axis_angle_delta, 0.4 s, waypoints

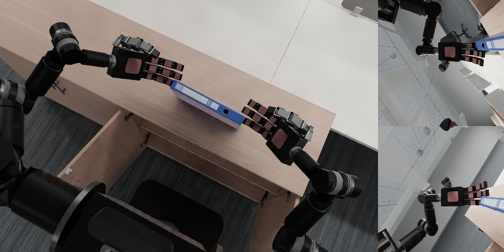R 564 -136 1249, 83 52 18, -29 68 -67, 117, tips -37 84 168, 68 210 227, 65 238 202, 77 246 160. L 567 264 1248, 84 -50 23, 22 68 70, 122, tips -34 -90 165, 69 -223 214, 65 -250 188, 76 -256 145. Camera 122 -82 2343, 25 13 -96, 46 -89 0

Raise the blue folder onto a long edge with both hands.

right position: 1.8 -0.1 0.1; rotation: -0.01 1.00 -0.05 2.2; thumb: -0.1 0.0 0.0; index: 0.0 0.0 0.0; middle: 0.0 0.0 0.0
left position: 1.8 -0.1 0.1; rotation: 0.05 1.00 0.00 2.1; thumb: 0.0 0.0 0.0; index: 0.0 0.0 0.0; middle: 0.0 0.0 0.0; ring: -0.1 0.0 0.0
